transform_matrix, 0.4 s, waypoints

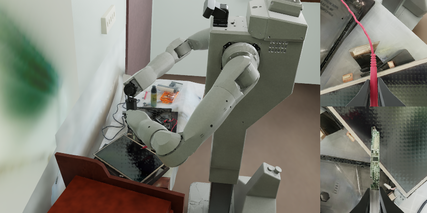R 499 12 109, -13 40 -91, 97 25 -3, 12. L 392 125 103, -33 -25 -91, -63 78 1, 11. Camera 147 1574 1339, 11 -82 -56, -99 -13 0
right matrix: -0.217 0.967 -0.131 0.499 0.880 0.252 0.403 0.012 0.423 -0.028 -0.906 0.109; gripper: 0.012
left matrix: -0.707 -0.627 -0.329 0.392 -0.574 0.779 -0.251 0.125 0.413 0.011 -0.911 0.103; gripper: 0.011

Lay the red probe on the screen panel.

right matrix: -0.172 0.976 -0.132 0.503 0.890 0.211 0.404 0.086 0.422 -0.048 -0.905 0.107; gripper: 0.000
left matrix: -0.554 -0.793 -0.253 0.394 -0.719 0.609 -0.335 0.161 0.420 -0.004 -0.907 0.106; gripper: 0.000
